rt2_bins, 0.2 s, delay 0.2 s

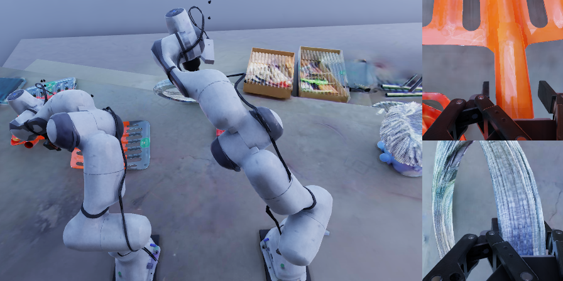R 636 20 341, 4 -18 -98, -100 1 -4, 49. L 510 745 94, -2 1 -100, -100 -6 2, 62. Camera -188 -17 1093, 56 -1 -83, -4 -100 -2

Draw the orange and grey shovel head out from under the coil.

0 128 128 128 128 128 128 225 128 128 132 128 128 128 78
